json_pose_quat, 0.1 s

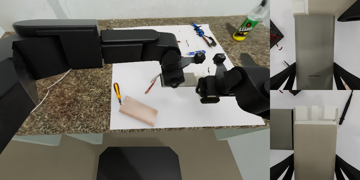R 451 -254 78, 33 1 -95, 2 -100 0, 70. L 500 -129 85, 1 -35 -94, -100 -3 0, 67. Base. Camera 219 26 486, 50 0 -87, 0 -100 0
{"right": {"position": [0.451, -0.254, 0.078], "rotation": [0.004, -0.986, -0.011, -0.165], "gripper": 0.070}, "left": {"position": [0.500, -0.129, 0.085], "rotation": [0.125, 0.705, -0.687, 0.125], "gripper": 0.067}, "base": [0.000, 0.000, 0.000]}

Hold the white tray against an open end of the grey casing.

{"right": {"position": [0.451, -0.255, 0.078], "rotation": [0.004, -0.986, -0.010, -0.165], "gripper": 0.054}, "left": {"rotation": [0.123, 0.706, -0.687, 0.124], "gripper": 0.051}}
